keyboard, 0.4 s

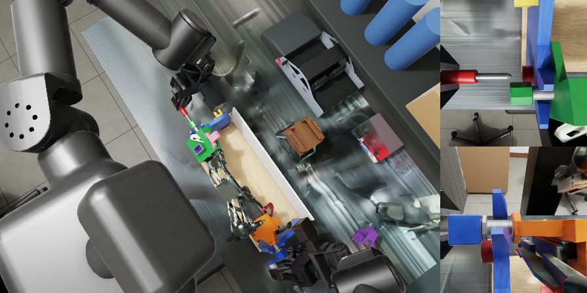R 159 913 -176, -64 74 -20, 63 66 41, 19. L -123 908 309, -33 89 -32, -74 -45 -50, 16. Camera 1026, 0 98 19, 100 0 0

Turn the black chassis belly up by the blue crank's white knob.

R> a9 r23 s6 x19 L> x16
